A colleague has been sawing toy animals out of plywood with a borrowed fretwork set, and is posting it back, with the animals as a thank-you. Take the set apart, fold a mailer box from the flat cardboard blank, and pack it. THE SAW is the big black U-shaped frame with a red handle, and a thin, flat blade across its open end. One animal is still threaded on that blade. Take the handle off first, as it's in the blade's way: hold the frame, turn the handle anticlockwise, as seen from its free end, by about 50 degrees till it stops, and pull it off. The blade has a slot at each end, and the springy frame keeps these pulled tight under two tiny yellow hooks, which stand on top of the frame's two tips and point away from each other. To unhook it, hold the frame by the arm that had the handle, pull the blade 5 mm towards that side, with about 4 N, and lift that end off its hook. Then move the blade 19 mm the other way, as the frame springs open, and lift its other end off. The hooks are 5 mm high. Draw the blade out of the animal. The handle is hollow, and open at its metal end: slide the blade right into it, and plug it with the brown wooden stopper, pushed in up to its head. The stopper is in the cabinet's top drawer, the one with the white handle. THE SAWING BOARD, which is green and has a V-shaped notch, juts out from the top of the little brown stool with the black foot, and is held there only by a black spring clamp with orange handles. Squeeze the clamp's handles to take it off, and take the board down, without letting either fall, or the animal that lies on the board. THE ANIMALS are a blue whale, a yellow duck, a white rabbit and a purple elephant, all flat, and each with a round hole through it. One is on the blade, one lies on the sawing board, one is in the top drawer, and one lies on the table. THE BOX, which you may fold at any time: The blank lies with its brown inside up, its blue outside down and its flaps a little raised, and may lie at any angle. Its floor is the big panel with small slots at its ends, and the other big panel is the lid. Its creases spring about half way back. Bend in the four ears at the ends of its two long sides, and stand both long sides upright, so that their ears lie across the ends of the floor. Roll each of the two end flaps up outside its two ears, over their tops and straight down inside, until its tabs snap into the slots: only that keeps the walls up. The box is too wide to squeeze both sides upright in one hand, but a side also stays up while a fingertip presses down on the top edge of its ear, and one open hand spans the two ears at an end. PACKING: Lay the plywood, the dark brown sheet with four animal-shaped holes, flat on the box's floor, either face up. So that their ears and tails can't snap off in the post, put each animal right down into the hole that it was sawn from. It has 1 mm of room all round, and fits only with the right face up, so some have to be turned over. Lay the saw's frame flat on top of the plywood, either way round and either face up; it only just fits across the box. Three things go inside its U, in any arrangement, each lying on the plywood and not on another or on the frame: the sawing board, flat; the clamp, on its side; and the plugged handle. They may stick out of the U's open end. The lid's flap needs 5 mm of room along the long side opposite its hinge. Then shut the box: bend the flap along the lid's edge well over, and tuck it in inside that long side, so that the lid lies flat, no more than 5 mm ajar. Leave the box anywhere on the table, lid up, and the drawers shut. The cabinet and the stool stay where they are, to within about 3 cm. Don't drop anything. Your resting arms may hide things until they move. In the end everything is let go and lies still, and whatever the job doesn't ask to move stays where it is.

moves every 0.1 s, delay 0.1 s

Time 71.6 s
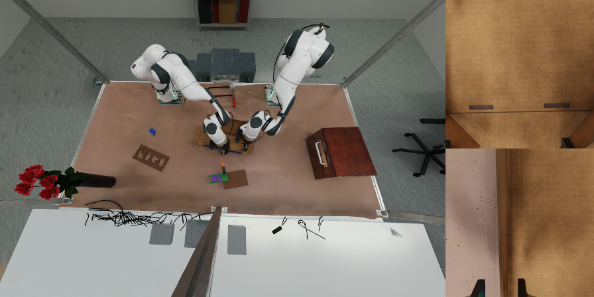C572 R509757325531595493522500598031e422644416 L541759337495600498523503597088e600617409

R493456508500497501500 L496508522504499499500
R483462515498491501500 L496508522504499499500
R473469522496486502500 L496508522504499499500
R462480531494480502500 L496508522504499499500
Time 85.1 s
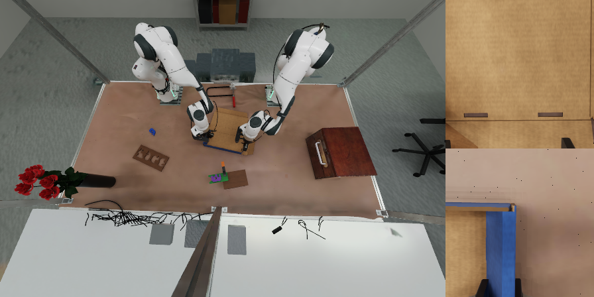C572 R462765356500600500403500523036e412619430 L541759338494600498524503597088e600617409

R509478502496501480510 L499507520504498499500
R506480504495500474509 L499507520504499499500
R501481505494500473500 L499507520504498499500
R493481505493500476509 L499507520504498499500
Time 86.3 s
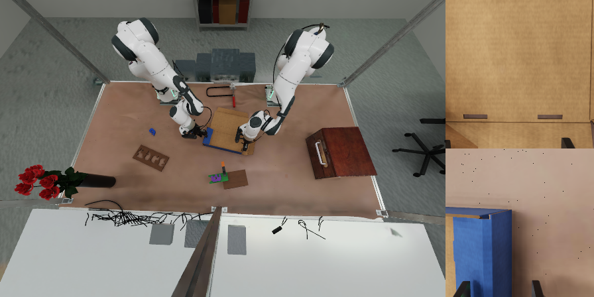C572 R457757357540591491412541523055e392611423 L541759338494600498524503597088e600617409

R493449520501500505460 L499507519504498499500
R493443528502500510460 L499507519504498499500
R493451529501501510462 L499507519504498499500
R493446535502501513477 L499507519504498499500
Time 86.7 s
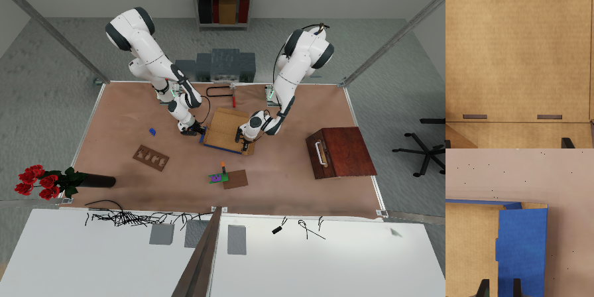C572 R457745359534594493409535522018e388605432 L541759338494600498524503597088e600617409

R493461528501501509487 L499507519504498499500
R493474518501501505500 L499507519504498499500
R493486510 L499507519504498499500
R493496505 L499507519504498499500
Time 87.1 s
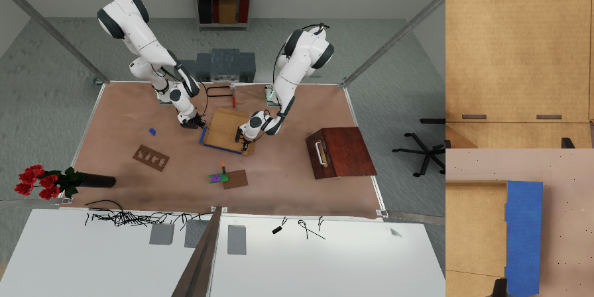C572 R457734366526596495406526524000e383599442 L541759338494600498524503597088e600617409

R494499503 L499507518504498499500
R497498503 L499506518504498499500
R499497502 L499506518504498499500
R500496501 L499506518504498499500
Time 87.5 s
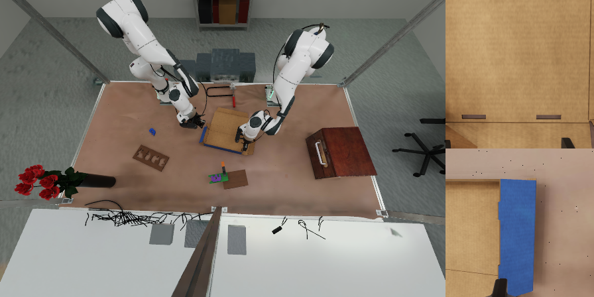C572 R456735367525597495406525524000e382599442 L541759338494600498524503597088e600617409

R500495501 L499506518504498499500
R500496501 L499506518504498499500
R500497501 L499506518504498499500
L499506518504498499500
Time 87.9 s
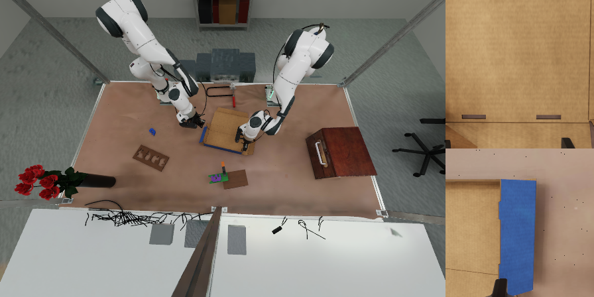C572 R455734367525597495406526524000e382599443 L541759338494600498524503597088e600617409

L499506518504498499500
L499506518504498499500
L499506518504498499500
L499506518504498499500
L499506518504498499500
L499506518504498499500
L499506518504498499500
L499506518504498499500
L499506518504498499500
L499506518504498499500
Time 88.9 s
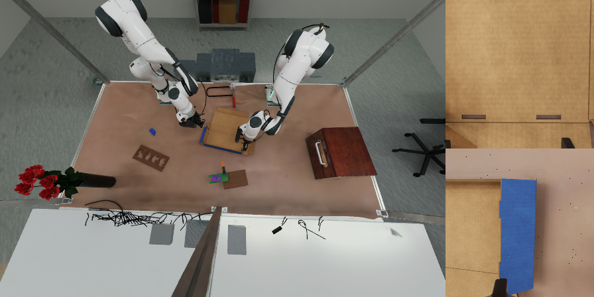C572 R456733367526596494406526523000e382599443 L541759338494600498524503597088e600617409

L499506518504498499500
L499506518504498499500
L499506518504498499500
R510509490501500506500 L499506518504498499500
R519516482503500512500 L499506518504498499500
R525520478504500514500 L499506518504498499500
R532527471506500516500 L499506518504498499500
R533534466506500518500 L499506518504498499500
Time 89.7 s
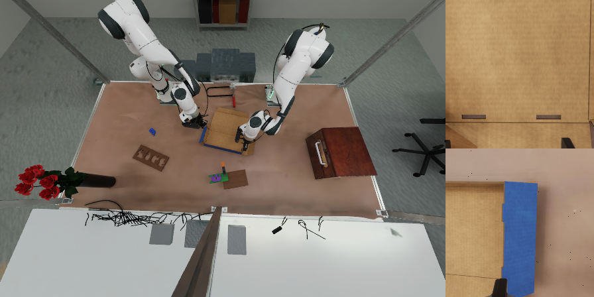C572 R460735365515599496404515524000e387602439 L541759338494600498524503597088e600617409

R526531469505500515500 L499506518504498499500
R519535475504500511500 L499506518504498499500
R511537481503500507500 L499506518504498499500
R501536488502500505500 L499506518504498499500
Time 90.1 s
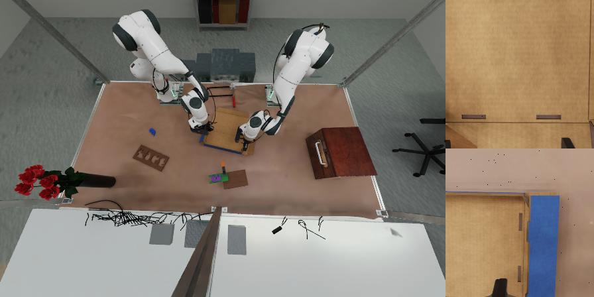C572 R467744359504600499403504524000e397609431 L541759338494600498524503597088e600617409

R495534492501500504500 L499506518504498499500
R489523495 L499506518504498499500
R484514497 L499506518504498499500
R479507499 L499506518504498499500
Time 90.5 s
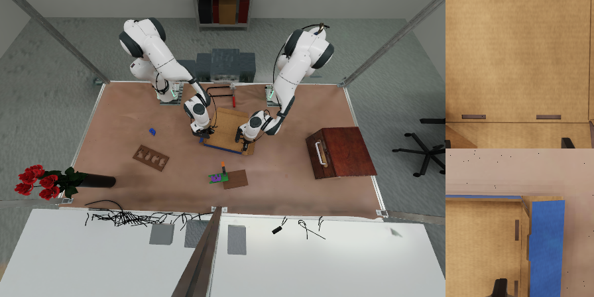C572 R464753358501600501403501525000e401613427 L541759338494600498524503597088e600617409

R474504501 L499506518504498499500
R472503503 L499506518504498499500
R470502505 L499506518504498499500
R469501506 L499506518504498499500
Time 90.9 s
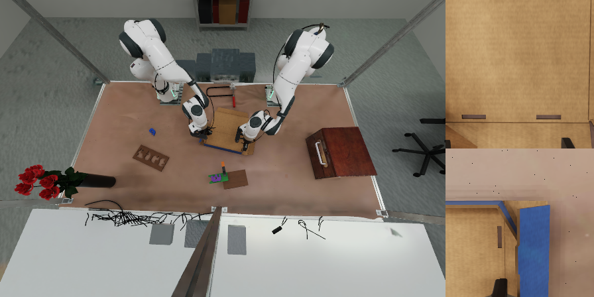C572 R459756359500600500404500527000e400613427 L541759338494600498524503597088e600617409

R469501507 L499506518504498499500
R470503507 L499506518504498499500
R471505507 L499506518504498499500
R472507506 L499506518504498499500
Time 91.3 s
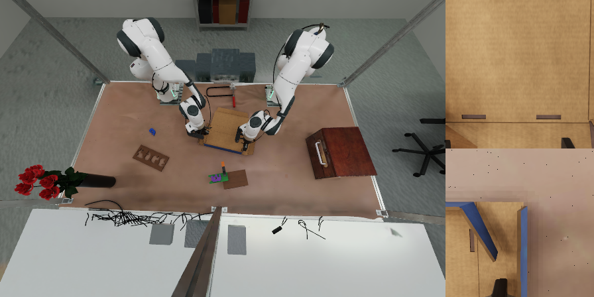C572 R453759360500600500404500526000e399612427 L541759338494600498524503597088e600617409

R473508506 L499506518504498499500
R475510505 L499506518504498499500
R476511505 L499506518504498499500
R480511504 L499506518504498499500
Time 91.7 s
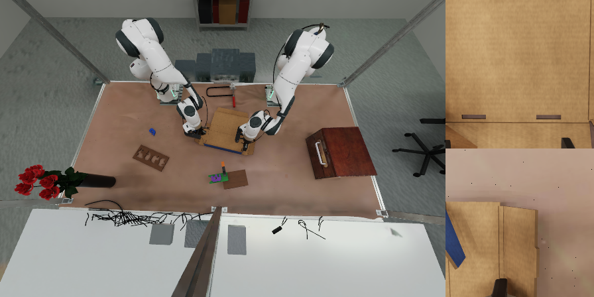C572 R447762362499600499403500526000e398612426 L541759338494600498524503597088e600617409

R483512503 L499506518504498499500
R487511502 L499506518504498499500
R490510501 L499506518504498499500
R492511500 L499506518504498499500
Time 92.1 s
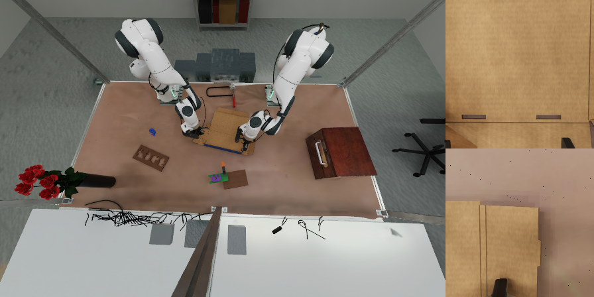C572 R443765363499600499403500525000e397612426 L541759338494600498524503597088e600617409

R494512500 L499506518504498499500
R495511499 L499506518504498499500
R496509499 L499506518504498499500
R496508499 L499506518504498499500
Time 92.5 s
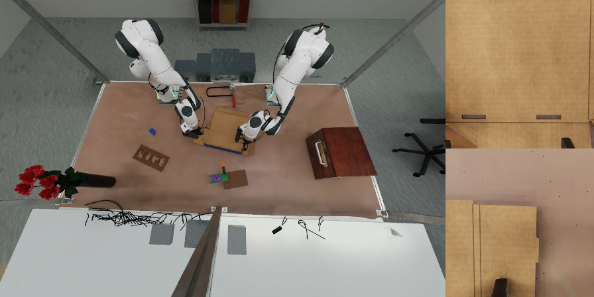C572 R442766363499600499403499525000e397612425 L541759338494600498524503597088e600617409

R497506498 L499506518504498499500
R498499498 L499506518504498499500
R499491498 L499506518504498499500
R500484498 L499506518504498499500
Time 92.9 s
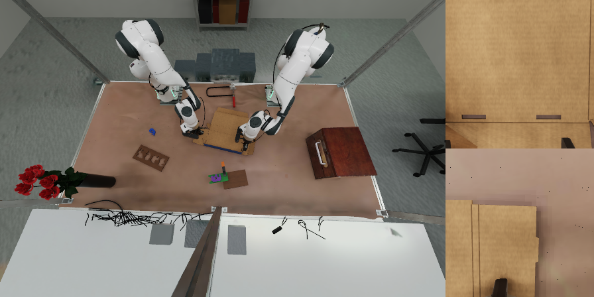C572 R442767363499600499403500525000e397612425 L541759338494600498524503597088e600617409

R501477498 L499506518504498499500
R502469498 L499506518504498499500
R502463499 L499506518504498499500
R503457500 L499506518504498499500
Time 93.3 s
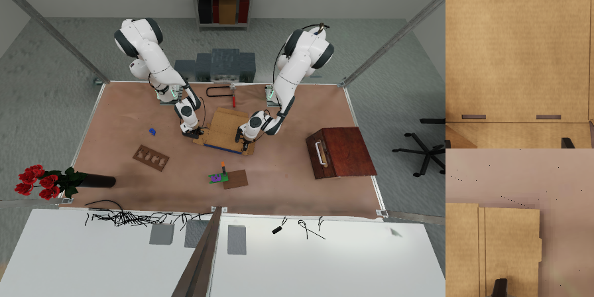C572 R443763362500600499403501525000e396610427 L541759338494600498524503597088e600617409

R504454500 L499506518504498499500
R505453501 L499506518504498499500
R506453501 L499506518504498499500
R509453506500499497500 L499506518504498499500
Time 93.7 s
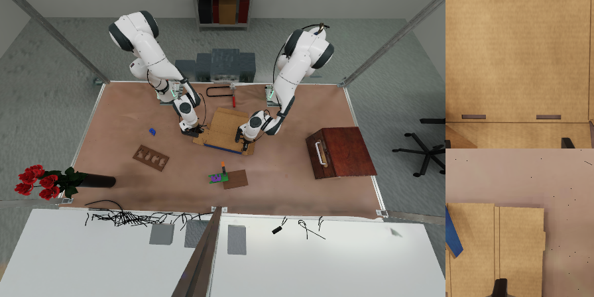C572 R445753362501600499403501525000e392607431 L541759338494600498524503597088e600617409

R512453509499499493500 L499506518504498499500
R517452518498500486500 L499506518504498499500
R520451527497500481500 L499506518504498499500
R513462525497499485500 L499506518504498499500
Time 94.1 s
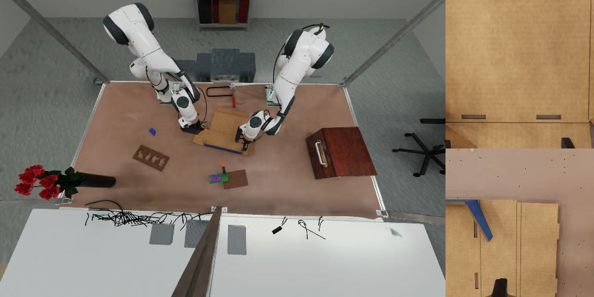C572 R452740363512599497404513526000e387602437 L541759338494600498524503597088e600617409

R504474520498498491500 L499506518504498499500
R498485513499498496500 L499506518504498499500
R498491508500498497500 L499506518504498499500
R499494505 L499506518504498499500
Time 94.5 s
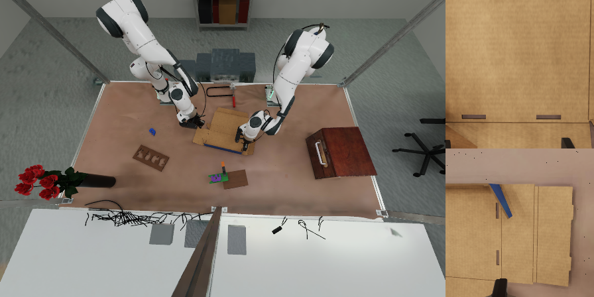C572 R453735367518598495405519525000e382599443 L541759338494600498524503597088e600617409

R500495504 L499506518504498499500
R500494503 L499506518504498499500
R500494503 L499506518504498499500
R499495503 L499506518504498499500
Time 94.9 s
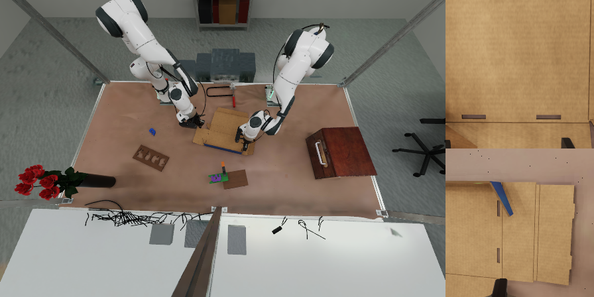C572 R453734367520598495405521524000e381599443 L541759338494600498524503597088e600617409

R499497502 L499506518504498499500
R499499502 L499506518504498499500
L499506518504498499500
L499506518504498499500
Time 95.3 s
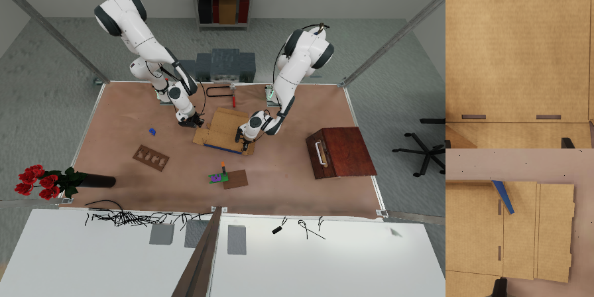C572 R453733367521598495405521523000e380598444 L541759338494600498524503597088e600617409

L499506518504498499500
L499506518504498499500
L499506518504498499500
L499506518504498499500
L499506518504498499500
L499506518504498499500
L499506518504498499500
L499506518504498499500
L499506518504498499500
R501501498 L499506518504498499500
R501501498 L499506518504498499500
R501501498 L499506518504498499500
R492512496500501498500 L499506518504498499500
R482523494499501495500 L499506518504498499500
R475531492498501494500 L499506518504498499500
R466539490496501494500 L499506518504498499500
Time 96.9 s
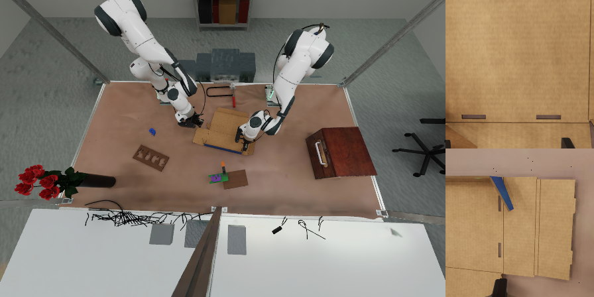C572 R452735368525597496406525524000e381599444 L541759338494600498524503597088e600617409

R463543489496501494500 L499506518504498499500
R466540489496501495500 L499506518504498499500
R466540489496501495500 L499506518504498499500
R467540489496501495500 L499506518504498499500
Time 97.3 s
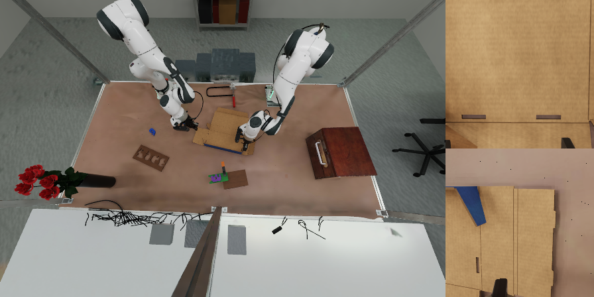C572 R442745366534594494409534524000e383600439 L541759338494600498524503597088e600617409

R468538489496501496500 L499506518504498499500
R471539488496501497500 L499506518504498499500
R474539487497501497500 L499506518504498499500
R483537489 L499506518504498499500
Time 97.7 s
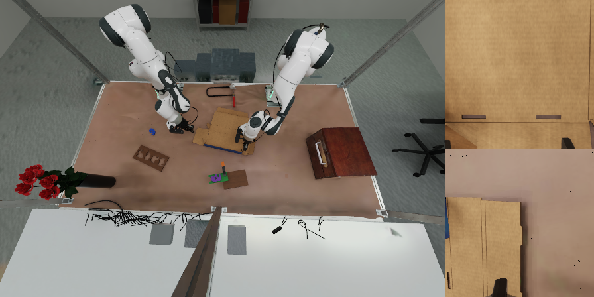C572 R433755365540591491412541524000e385604432 L541759338494600498524503597088e600617409

R490534492 L499506518504498499500
R497529494 L499506518504498499500
R501524496 L499506518504498499500
R500519497 L499506518504498499500
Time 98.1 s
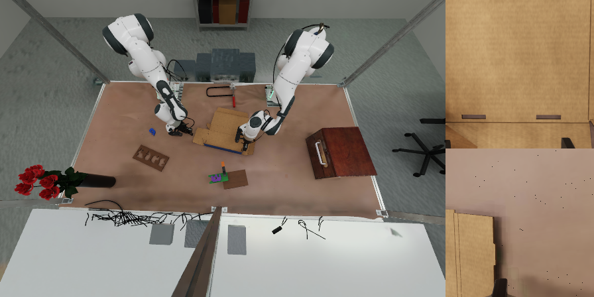C572 R431764363542590490413543523000e387608425 L541759338494600498524503597088e600617409

R498515498 L499506518504498499500
R496511498 L499506518504498499500
R495508498 L499506518504498499500
R498507497 L499506518504498499500
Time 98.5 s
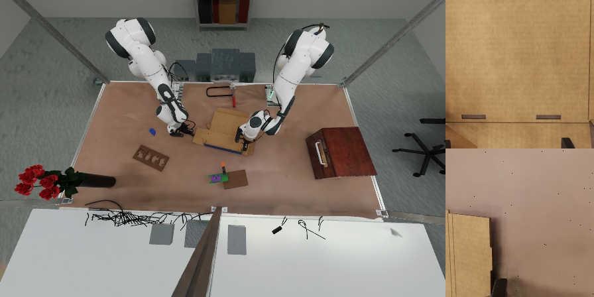C572 R431766363542590490413543523001e389610423 L541759338494600498524503597088e600617409

R501506497 L499506518504498499500
R503506496 L499506518504498499500
R504506496 L499506518504498499500
R504506496 L499506518504498499500
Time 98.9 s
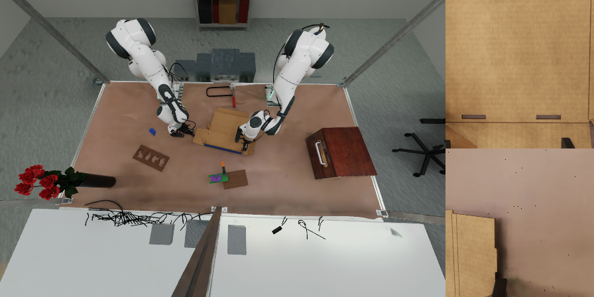C572 R433766363543590490413544523001e389610422 L541759338494600498524503597088e600617409

R504506496 L499506518504498499500
R504502497 L499506518504498499500
R505499497 L499506518504498499500
R507494496 L499506518504498499500
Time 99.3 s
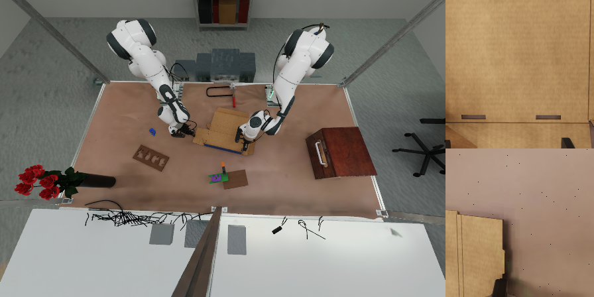C572 R434766362543590490413544522001e389610422 L541759338494600498524503597088e600617409

R509490496 L499506518504498499500
R512485495 L499506518504498499500
R513482496 L498506517504498499500
R512479498 L498505515503498500500
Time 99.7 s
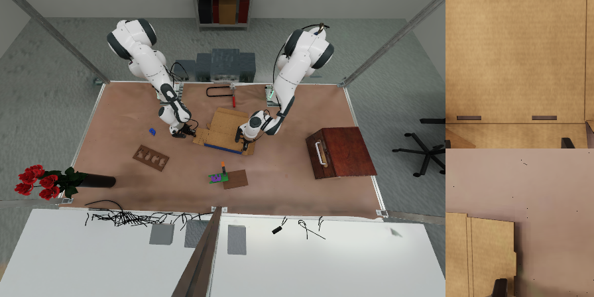C572 R437765361543590490413544523001e390610422 L541760339495600499524502597088e600617409

R510476499 L498504513503498500500
R511474498 L498503512503498500500
R512474498 L498503512502498500500
R513475498 L498503512502498500500
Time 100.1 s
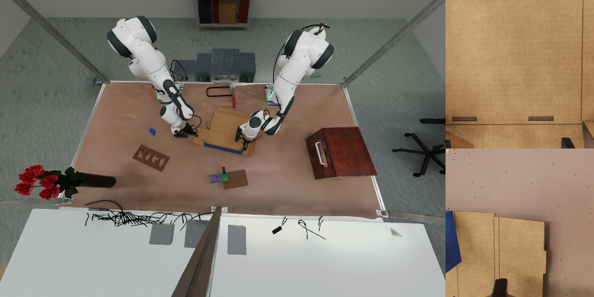C572 R442760359543590491413544523001e390609424 L541760340495600500524502597088e600617409

R513476497 L498503512502498500500
R514478496 L497502511502498500500
R514480495 L497502511502498500500
R508485496 L497502511502498500500
